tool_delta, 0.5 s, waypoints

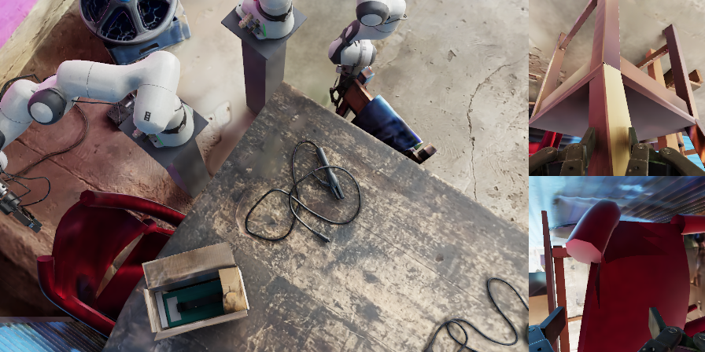R -804 2091 304, 68 43 -60, -31 91 29, 88. L 330 2369 855, -14 67 -73, 98 0 -18, 39. Camera 2015, 0 97 23, 100 0 0

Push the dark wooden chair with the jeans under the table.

R500500500 L472463520501496500499
